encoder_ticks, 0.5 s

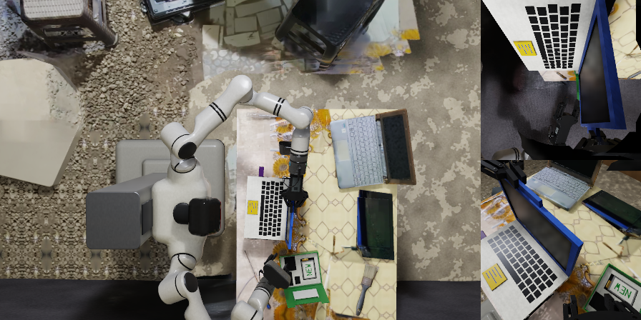R joints 35 53 -85 -118 -83 -90 189, 326 -192 177, 34 31 -89, 73 -68 4, 46. L joints -54 -70 111 66 37 76 -286, 363 4 265, -6 -94 -35, 100 -6 0, 6. Camera 201 215 1998, -1 -3 -100, 100 0 -1
2451,2649,1086,702,1098,1024,4201,46,1430,1254,3305,2796,2473,2911,-1208,6

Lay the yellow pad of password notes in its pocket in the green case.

2630,2713,945,669,1067,991,4281,47,1430,1254,3305,2796,2473,2911,-1208,0
